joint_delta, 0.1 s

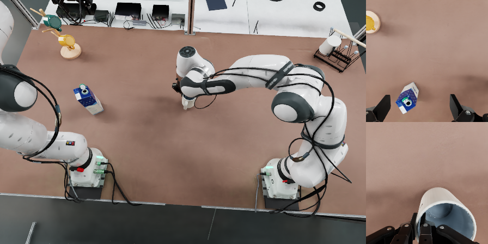R joints 41 33 14 -97 -7 131 66, 396 26 118, -1 3 -100, -13 -99 -3, 10. L joints 0 -2 -7 -87 1 85 -8, 533 477 517, 4 1 -100, 4 -100 -1, 89. Camera -175 4 1117, 37 1 -93, 6 -100 1

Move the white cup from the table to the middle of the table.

R522557483547477502531490
